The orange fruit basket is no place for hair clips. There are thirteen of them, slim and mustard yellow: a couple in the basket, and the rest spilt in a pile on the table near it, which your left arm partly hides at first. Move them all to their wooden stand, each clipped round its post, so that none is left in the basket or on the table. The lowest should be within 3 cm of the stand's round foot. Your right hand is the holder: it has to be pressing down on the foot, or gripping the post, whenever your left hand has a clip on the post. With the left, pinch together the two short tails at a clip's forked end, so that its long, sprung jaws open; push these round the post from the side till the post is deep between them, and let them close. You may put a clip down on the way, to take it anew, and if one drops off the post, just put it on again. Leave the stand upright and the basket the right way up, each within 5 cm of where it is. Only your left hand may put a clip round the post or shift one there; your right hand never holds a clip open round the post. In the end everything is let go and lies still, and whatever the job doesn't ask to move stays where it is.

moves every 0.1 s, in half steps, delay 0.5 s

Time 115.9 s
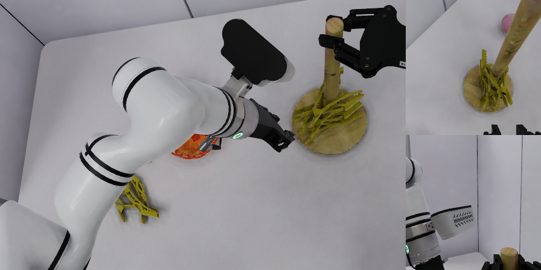C567 R508636330409509541541500591021e573626245 L490679313531593521562497422028e430619260

L441516479495468505500
L439516478495466507500
L441516477495466507500
L440516475495466505500
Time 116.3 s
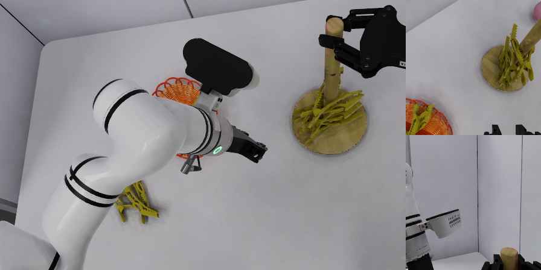C567 R508636330409509541541500591021e573626245 L478682309522595522580495440028e426623256

L440516475497466504500e479510475
L441516477497466504500e479508475
L439516478499466506500
L439516478499466506500
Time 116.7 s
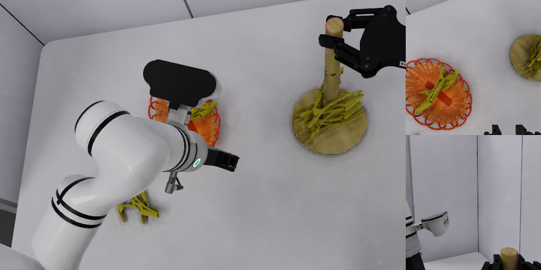C567 R508636330409509541541500591021e573626245 L465685305513597523592497462028e423626250

L440518475499466504500
L441516477501466504500
L440516475501466506500
L442516475501466506500
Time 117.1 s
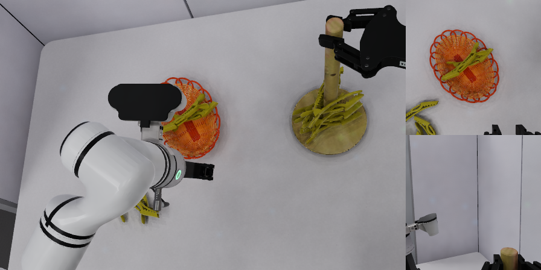C567 R508636330409509541541500591021e573626245 L453688301504597523599499487028e419628245

L445514477502466504500e477500475
L447514479502468504500e471496478
L464508489501482504500
L470506490502480504500
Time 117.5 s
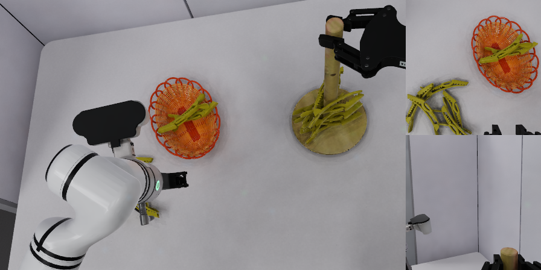C567 R508636330409509541541500591021e573626245 L441691297495597523599502512028e417631239

L470508488504474503500
L476508487502482504500e483494494
L483506490502480504500e480490503
L477502495504476503500
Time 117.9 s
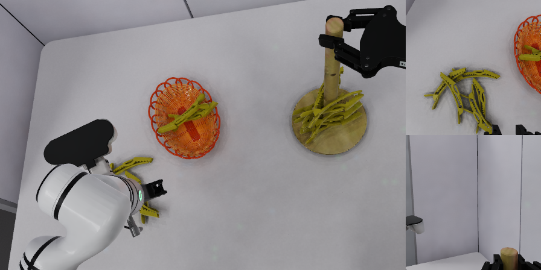C567 R508636330409509541541500591021e573626245 L431694292487597522594504535028e414631233

L481502494504482503500
L485504492502480504500
L487504494504478503500e491492507
L491504493504480503500e483488512
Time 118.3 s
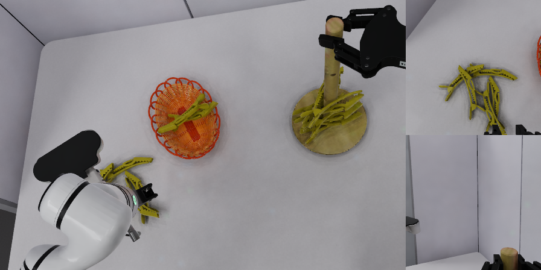C567 R508636330409509541541500591021e573626245 L426695290482596522588505547028e413631231

L484502498505480505500
L484502498507476505500
L491504493504480503500
L497504494502492502500e489492507
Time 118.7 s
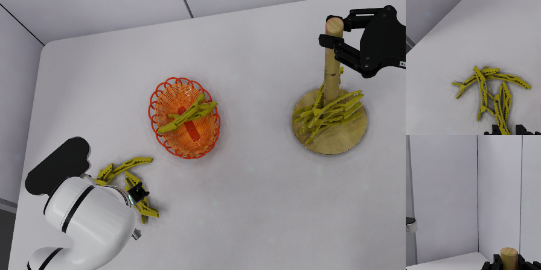C567 R508636330409509541541500591021e573626245 L422696289476594522577505563028e412631231

L498502496e483488508
L494498503
hold
hold
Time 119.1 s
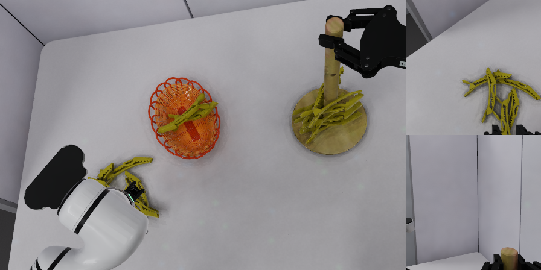C567 R508636330409509541541500591021e573626245 L420696289470593522566504575028e412631232

hold
hold
L478512517
L458524532500500498500
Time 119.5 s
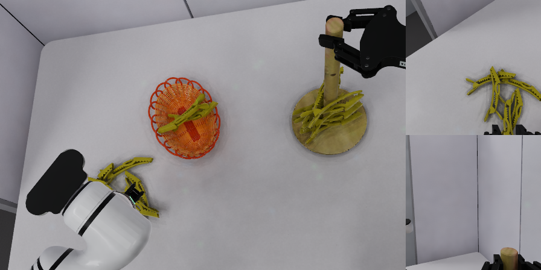C567 R508636330409509541541500591021e573626245 L419696288469592522564504576028e410630233

L446528537
L446530537502498498500e467474512
L454534532e471476512
L457536530
L476534517
L489528509
L495524505
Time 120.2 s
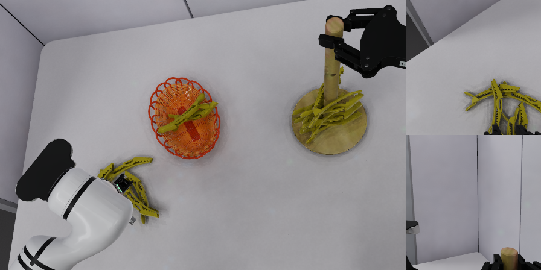C567 R508636330409509541541500591021e573626245 L412702295470593522565503576028e407628233

L497520504
L496516502e493490509
L496514502e489488509
L493506505500500500473
